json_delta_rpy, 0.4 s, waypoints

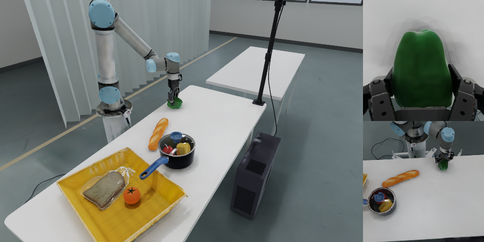R 213 357 34, 0 0 -100, 66 -75 0, 67. Camera 1431 -243 763, -74 40 -54, 47 88 0

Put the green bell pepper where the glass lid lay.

{"arm": {"position": {"x": 5.4, "y": 1.9, "z": 18.2}, "grip": 0.29}}
